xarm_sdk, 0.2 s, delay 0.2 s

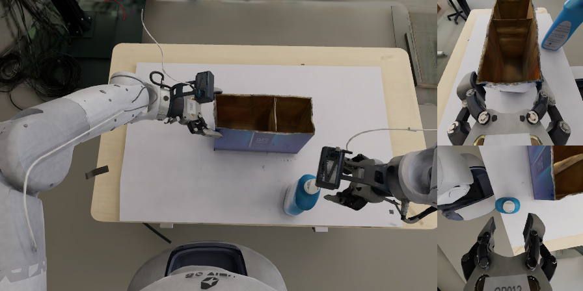R 308 -237 237, 12 45 -88, 97 -26 0, 62. L 498 -7 133, 3 -91 -42, -100 -3 0, 109. Camera 175 -7 882, 31 1 -95, 3 -100 0
right.set_servo_cartesian([308.2, -237.5, 236.5, -179.8, -27.8, 75.0])
right.set_gripper_position(415)
left.set_servo_cartesian([498.1, -7.3, 133.1, 179.7, -65.1, -87.9])
left.set_gripper_position(733)

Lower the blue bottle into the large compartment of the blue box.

right.set_servo_cartesian([308.2, -231.7, 226.8, -179.7, -28.0, 75.0])
right.set_gripper_position(420)
left.set_servo_cartesian([498.1, -7.4, 133.0, 179.8, -65.1, -88.0])
left.set_gripper_position(681)
